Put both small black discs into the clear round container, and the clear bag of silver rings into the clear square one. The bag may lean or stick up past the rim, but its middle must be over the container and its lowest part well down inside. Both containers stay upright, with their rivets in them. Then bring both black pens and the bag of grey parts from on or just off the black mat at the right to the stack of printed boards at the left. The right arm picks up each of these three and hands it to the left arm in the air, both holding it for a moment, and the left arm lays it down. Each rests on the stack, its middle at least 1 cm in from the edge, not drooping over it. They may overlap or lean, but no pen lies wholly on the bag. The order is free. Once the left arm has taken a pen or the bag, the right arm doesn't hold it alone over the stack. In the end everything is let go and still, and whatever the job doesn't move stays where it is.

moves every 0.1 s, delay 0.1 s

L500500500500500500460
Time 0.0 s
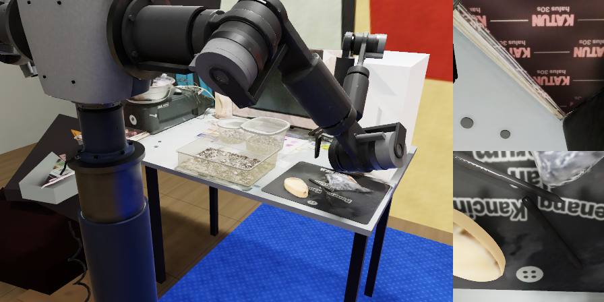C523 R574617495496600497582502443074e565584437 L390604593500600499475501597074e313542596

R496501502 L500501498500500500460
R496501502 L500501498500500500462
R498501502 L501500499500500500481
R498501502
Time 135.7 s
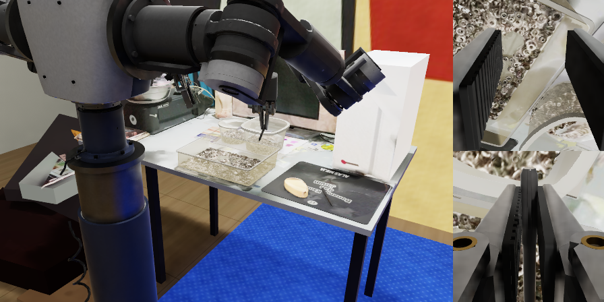C523 R528606554508596528591505458007e558561468 L468591563531595496512500599033e384564582

R453490524504529515500e448520523
R454492519502529516500e447518520
R456494514501529516500e446515517
R457495509499529515500e447512515
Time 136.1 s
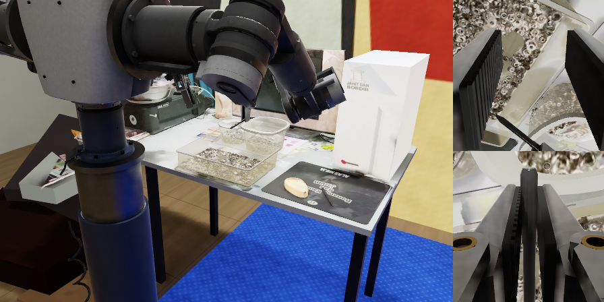C523 R512603563502595531559524423007e537568477 L468591563531595496512500599033e384564582

R459497505497527515500e449508513
R460498502496525515500e452505510
R464499499495524514500e455503508
R467500497494522512500e459501506
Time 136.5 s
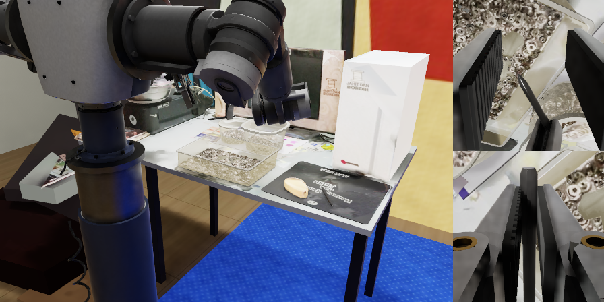C523 R498602564494596527518527406007e519571481 L468591563531595496512500599033e384564582

R470500496494519511500e464499505
R474500495494516509500e470499503
R479500495495512507500e476498502
R485500496496508505500e483499501
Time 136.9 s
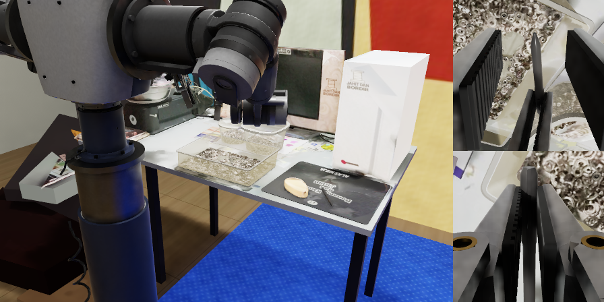C523 R488602562487597521491520402007e507571483 L468591563531595496512500599033e384564582

R491500498498505503500e490500500
R496500499e496500500
hold
hold
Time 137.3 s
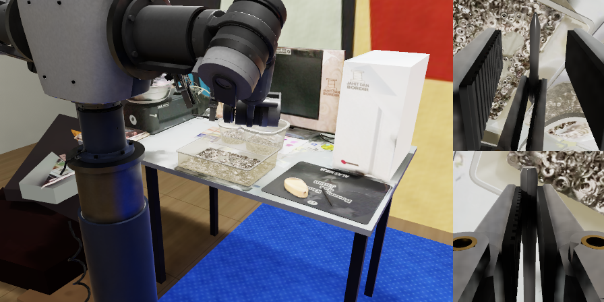C523 R486603561486597520486518403007e503571483 L468591563531595496512500599033e384564581

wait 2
L505511500e498507497
L512534500e494518491
L511541498e493521490
L503524497e495512494
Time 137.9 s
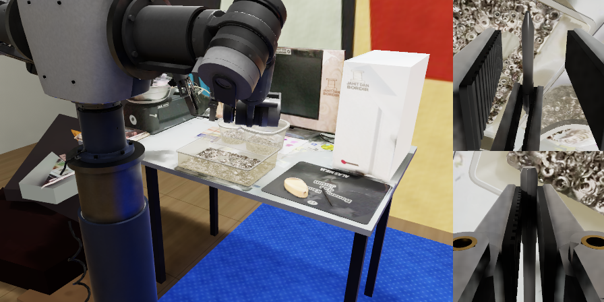C523 R486603561486597520486518403007e503571483 L472601563532595497512499599033e383567580

L500506499
hold
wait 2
L500500500500500500495
L500500500500500500495
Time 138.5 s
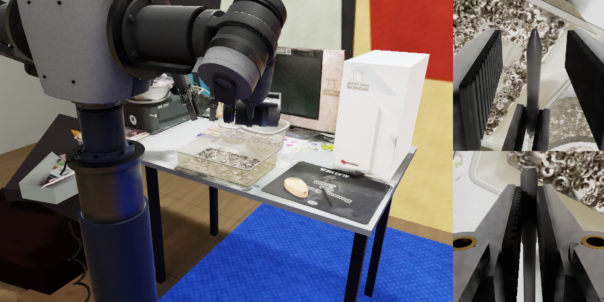C523 R486603561486597520486518403007e503571483 L472603563531595496511500599032e383569579

L500500500500500500492
L500500500500500500492
L500500500500500500492
L500500500500500500492
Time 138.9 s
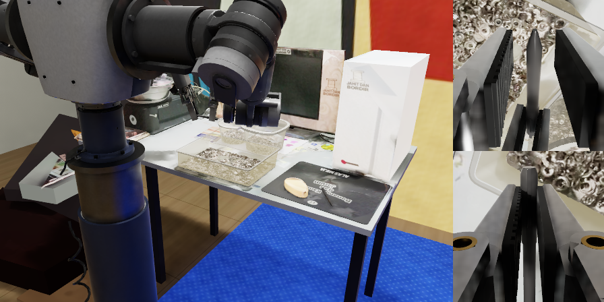C523 R486603561486597520486518403007e503571483 L472603563531595496511500599019e383569579

L500500500500500500492
L500500500500500500493
L500500500500500500495
L500500500500500500495
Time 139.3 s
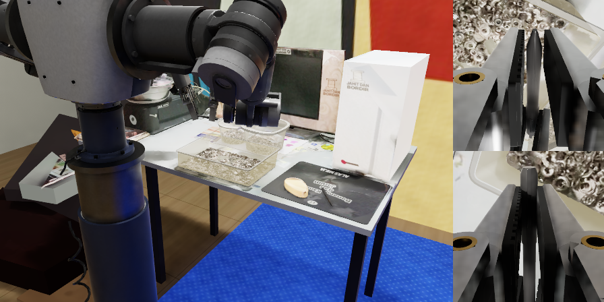C523 R486603561486597520486518403007e503571483 L472603563531595496511500599008e383569579

L500500500500500500495
L500500500500500500495
L500500500500500500495
L500500500500500500495
L500500500500500500506
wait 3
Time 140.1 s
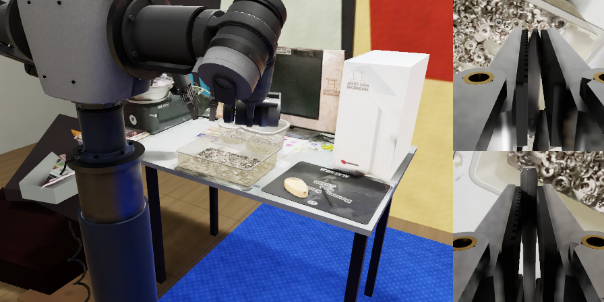C523 R486603561486597520486518403007e503571483 L472603563531595496511500599007e383569579

R499500500500500500515
R499500500500500500515
R500500500500500500512
hold
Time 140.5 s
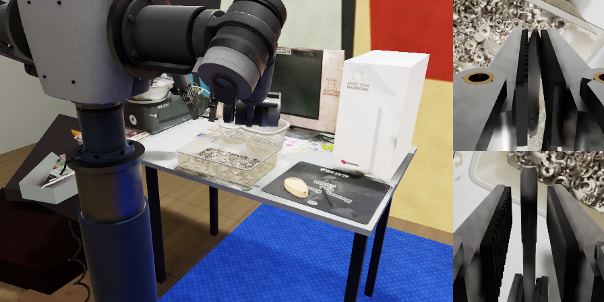C523 R486603561486597520486518403020e503571483 L472603563531595496511500599007e383569579

hold
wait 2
R501494499
R502488498
R502486498e518492505
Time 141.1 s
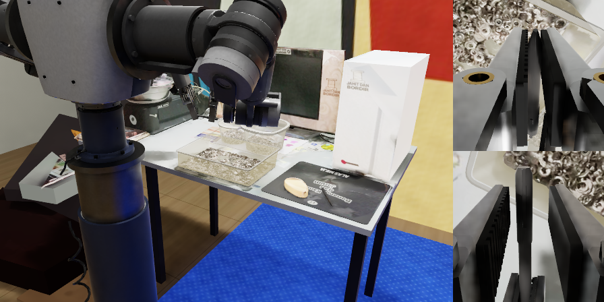C523 R486601560486597519486517402020e504571483 L472603563531595496511500599007e383569579

R501489499e522493504
R506496500
R503499500
hold
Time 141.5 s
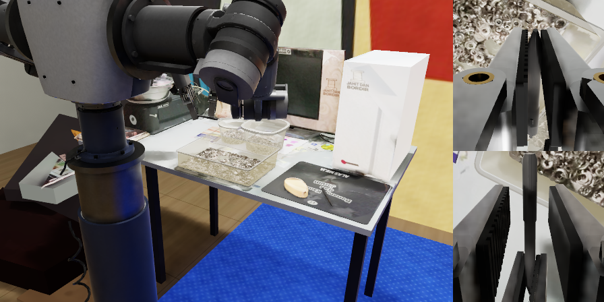C523 R486598560485597520486518403020e508569485 L472603563531595496511500599007e382570579

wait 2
L493502502499500500500e492505501
L472509508495502500500e473515503
L444515517490505499500e447526504
L419519524488506499500e423533502
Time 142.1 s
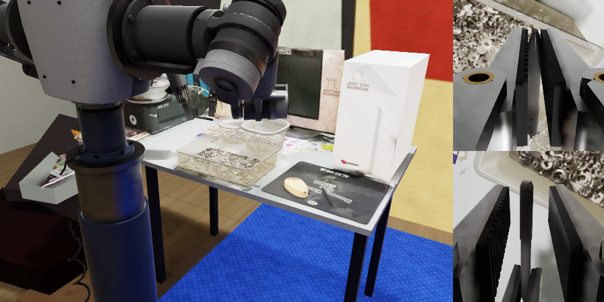C523 R486598560485597520486518403020e508569484 L461605566532594488517507598007e370575579

L401519526488507498500e408531496
L392514523491507496500e400526489
L391508519495506495500e400516483
L401502513498505496500e411506480
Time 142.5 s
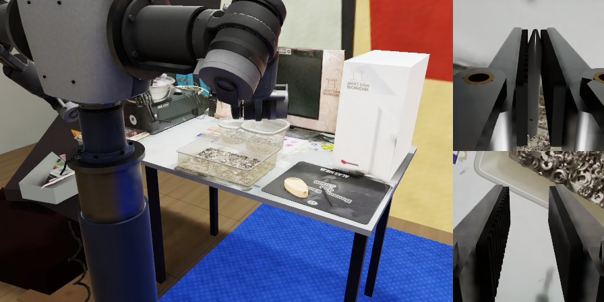C523 R486598560485597520486518403020e508569484 L419609575535589472531517593007e337584577

L420498507500504498500e431499482
L451498503500503499500e458497488
L480500502e482498494
L495500501
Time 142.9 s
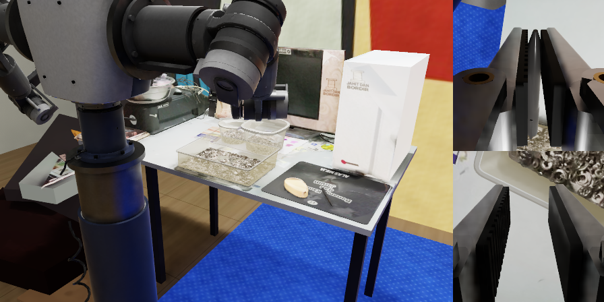C523 R486598560485597520486518403020e508569484 L397609577535589470536517592007e315585572

hold
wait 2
L499502502e497500498
L494505507501501499500e492500496
L485509513501502498500e484499493
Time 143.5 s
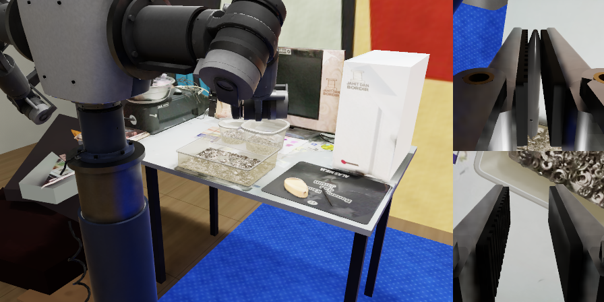C523 R486598560485597520486518403020e508569484 L396609578535589470538516591007e312584571

L477513519501502497500e477498490
L470517524501503497500e472496488
L463519527502503497500e469493487
L458520529503503497500e467491486
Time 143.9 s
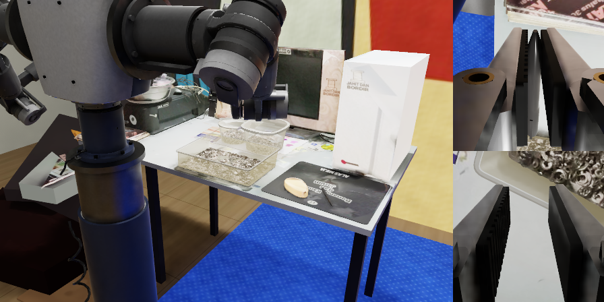C523 R486598560485597520486518403020e508569484 L385616587539587470544511589007e303583567

L454520528503503498500e468490486
L453519526504503499500e470489487
L455516524505503499500e473489487
L460512520504502499500e477489489
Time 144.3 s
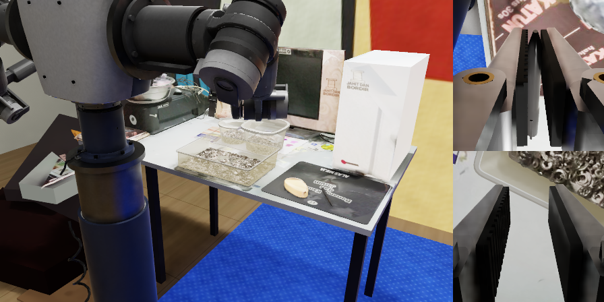C523 R486598560485597520486518403020e508569484 L368623599540588474551503586007e291579562

L468509515503501499500e483491492
L480506508e490494495
L491502502e496497499
L498500500
